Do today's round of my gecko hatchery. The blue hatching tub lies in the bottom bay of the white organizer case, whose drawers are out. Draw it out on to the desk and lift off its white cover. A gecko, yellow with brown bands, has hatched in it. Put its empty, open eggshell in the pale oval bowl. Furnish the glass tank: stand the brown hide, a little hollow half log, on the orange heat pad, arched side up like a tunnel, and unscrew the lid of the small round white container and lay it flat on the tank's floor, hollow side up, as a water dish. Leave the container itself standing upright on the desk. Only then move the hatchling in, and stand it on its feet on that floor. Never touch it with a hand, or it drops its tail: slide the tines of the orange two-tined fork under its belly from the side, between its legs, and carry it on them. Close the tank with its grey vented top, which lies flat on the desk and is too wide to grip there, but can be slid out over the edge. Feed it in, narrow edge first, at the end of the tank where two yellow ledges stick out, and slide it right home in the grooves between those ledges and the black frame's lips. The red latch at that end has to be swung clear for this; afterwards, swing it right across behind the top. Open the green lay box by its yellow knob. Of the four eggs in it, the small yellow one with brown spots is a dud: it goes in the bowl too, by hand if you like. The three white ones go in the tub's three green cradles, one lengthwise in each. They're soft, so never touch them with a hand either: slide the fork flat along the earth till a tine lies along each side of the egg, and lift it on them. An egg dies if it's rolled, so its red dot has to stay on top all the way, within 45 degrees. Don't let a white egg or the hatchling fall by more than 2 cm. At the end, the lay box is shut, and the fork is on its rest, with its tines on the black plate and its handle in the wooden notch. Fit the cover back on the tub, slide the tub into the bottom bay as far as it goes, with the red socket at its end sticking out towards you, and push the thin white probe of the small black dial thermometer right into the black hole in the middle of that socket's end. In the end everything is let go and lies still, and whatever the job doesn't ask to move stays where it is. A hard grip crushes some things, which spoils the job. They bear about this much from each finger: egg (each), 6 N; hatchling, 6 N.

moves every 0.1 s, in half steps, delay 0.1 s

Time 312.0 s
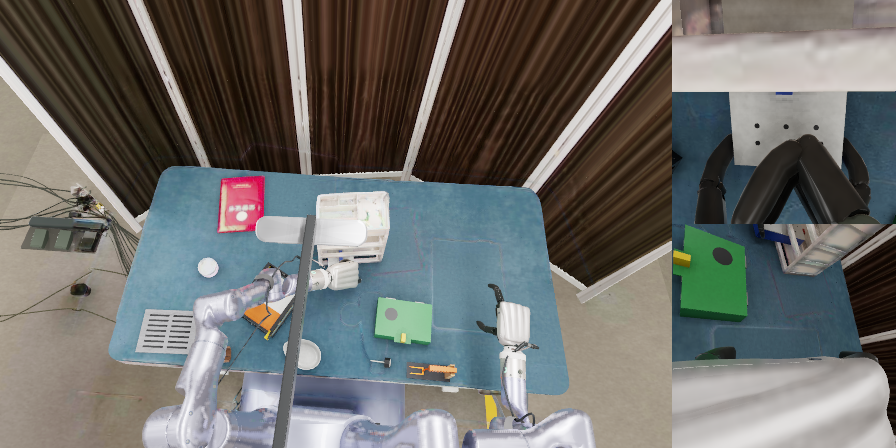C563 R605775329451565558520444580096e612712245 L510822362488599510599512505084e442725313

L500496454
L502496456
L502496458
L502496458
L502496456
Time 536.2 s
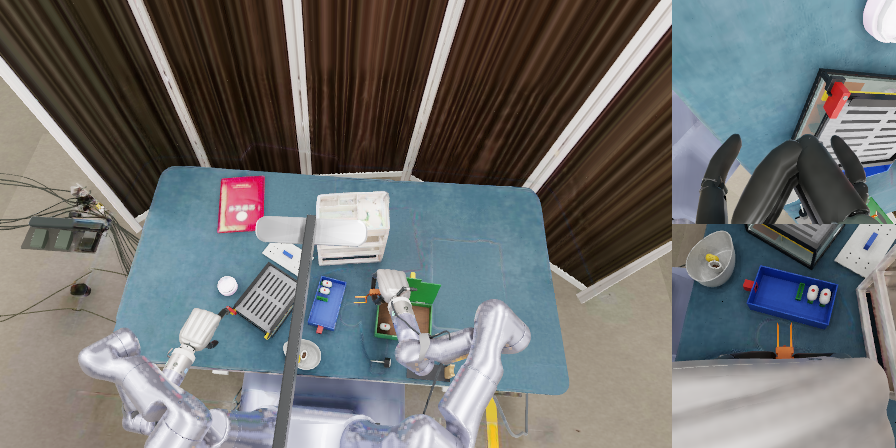C563 R536790341443582498497501600014e588701294 L422805320547588508532475591076e391726291

R543508484
R553510476
R571516471498506498490
R543510480
R537512474500506500490e527514469
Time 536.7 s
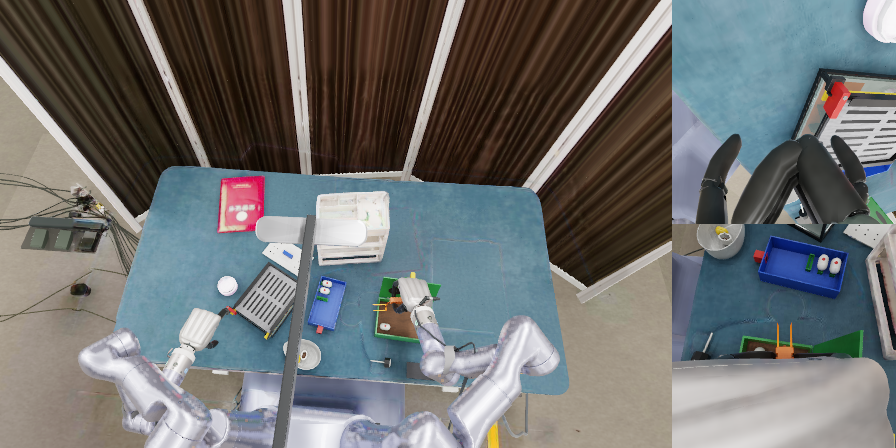C563 R548793336444583498499502600014e598700284 L422805320547588508532475591076e391726291

R540516464500508502490
R546520464500512500490
R535516470500510500490
R515508483
R507510486500506502490
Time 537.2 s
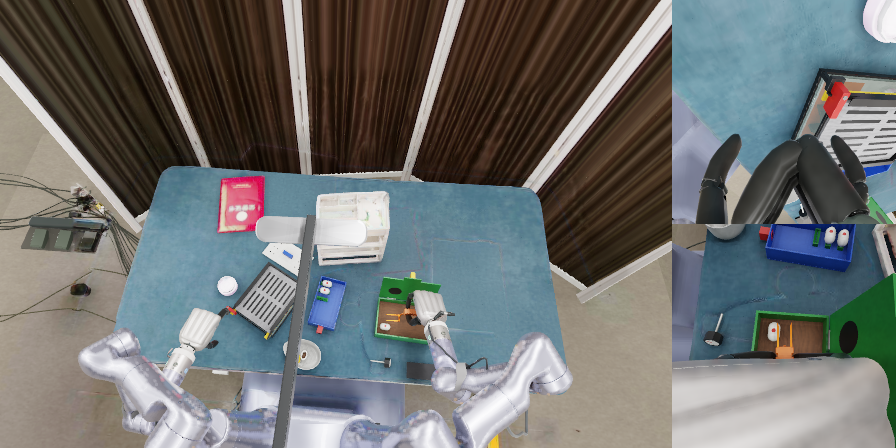C563 R557796329444583502506502600014e603704278 L422805320547588508532475591076e391726291

R505514484500506502490
R509518480498508500490
R507512486500506500490
R503512486500506502490
R503510488
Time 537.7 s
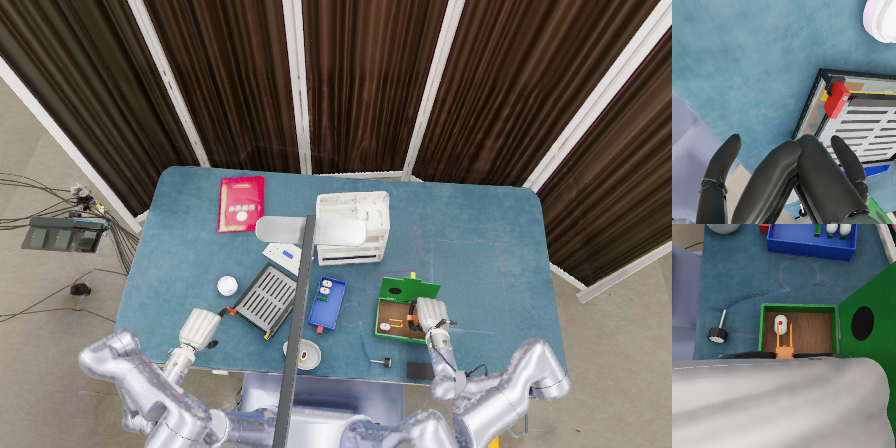C563 R559799325444582505512501599014e604709276 L422805320547588508532475591076e391726291

R506510490500504500490
R508510492500506500490
R504508492
R502504496
hold
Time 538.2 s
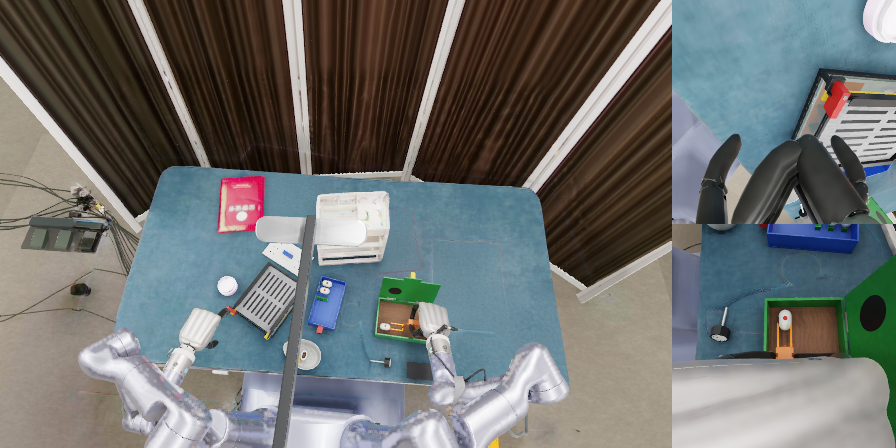C563 R560801323444582507514502599014e604713275 L422805320547588508532475591076e391726291

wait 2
R506518498
R512534499
R506534496
R498526498
R496520498
